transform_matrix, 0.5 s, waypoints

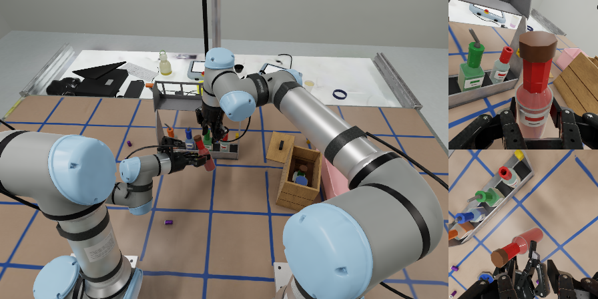R 459 2 313, 3 13 -99, -68 -72 -11, 46. L 464 29 191, 56 -70 -43, -56 -71 43, 46. Camera -110 -63 949, 63 1 -78, 4 -100 1
right matrix: 0.729 -0.684 0.031 0.459 -0.682 -0.720 0.127 0.002 -0.064 -0.114 -0.991 0.313; gripper: 0.046
left matrix: 0.608 -0.559 0.564 0.464 -0.001 -0.711 -0.703 0.029 0.794 0.427 -0.434 0.191; gripper: 0.046

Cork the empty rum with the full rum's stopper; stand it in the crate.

right matrix: 0.728 -0.686 0.013 0.462 -0.685 -0.726 0.055 0.016 -0.029 -0.049 -0.998 0.298
left matrix: 0.480 -0.644 0.596 0.463 -0.162 -0.733 -0.661 0.029 0.862 0.220 -0.456 0.176; gripper: 0.006
